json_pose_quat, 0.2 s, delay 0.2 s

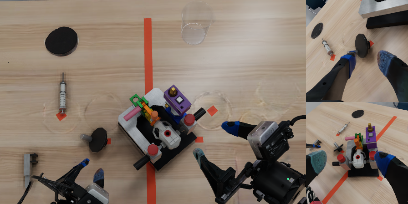R 246 -107 233, 64 67 -37, 62 -74 -26, 69. L 228 115 84, 84 -34 -42, -53 -68 -50, 29. Camera 129 -4 816, 30 -1 -95, -4 -100 0
{"right": {"position": [0.246, -0.107, 0.233], "rotation": [0.292, -0.799, -0.213, -0.480], "gripper": 0.069}, "left": {"position": [0.228, 0.115, 0.084], "rotation": [0.053, -0.744, 0.394, -0.537], "gripper": 0.029}}

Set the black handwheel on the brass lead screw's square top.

{"right": {"position": [0.244, -0.107, 0.231], "rotation": [0.291, -0.802, -0.212, -0.477], "gripper": 0.070}, "left": {"position": [0.230, 0.117, 0.068], "rotation": [0.111, -0.734, 0.410, -0.530], "gripper": 0.028}}
